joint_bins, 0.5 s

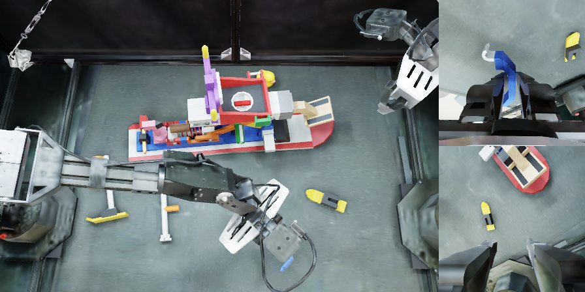R joints -58 -21 17 17 89 -20, 181 -272 258, -9 25 -96, 80 -56 -22, 31. L joints 2 24 -3 -21 44 57, -35 -78 101, -24 -44 -87, 74 -66 13, 10. Camera -127 -7 849, 35 5 -94, 3 -100 -4

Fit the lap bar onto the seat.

129 142 128 158 130 188 124 128 104 171 111 60 95 0
